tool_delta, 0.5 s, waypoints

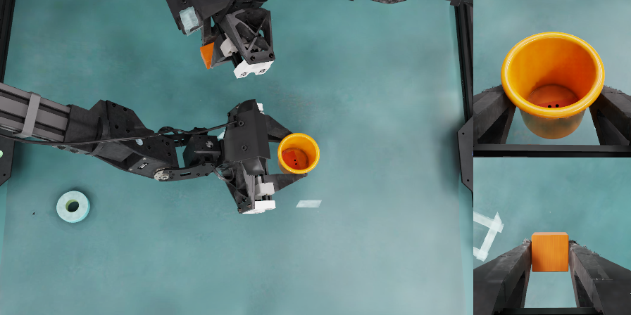R -29 617 300, -41 89 -18, -39 1 92, 24. L 97 671 157, 90 42 9, 11 -1 -99, 47. Camera 779, 1 97 23, 100 -1 0

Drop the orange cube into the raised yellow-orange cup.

R516393459498501499476 L500455420493501505455
